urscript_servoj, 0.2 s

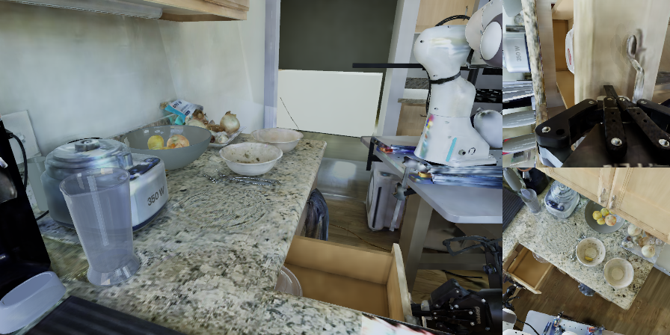R joints 81 71 4 -88 -76 100 71, 273 483 -102, 90 -31 -32, -30 10 -95, 0. Camera 588 945 384, 1 -93 -37, -100 -2 0
servoj([1.4141, 1.2464, 0.0656, -1.5426, -1.3188, 1.7453, 1.2388])
rq_move(255)

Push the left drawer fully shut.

servoj([1.3411, 1.2078, 0.0022, -1.6166, -1.3920, 1.8607, 1.2477])
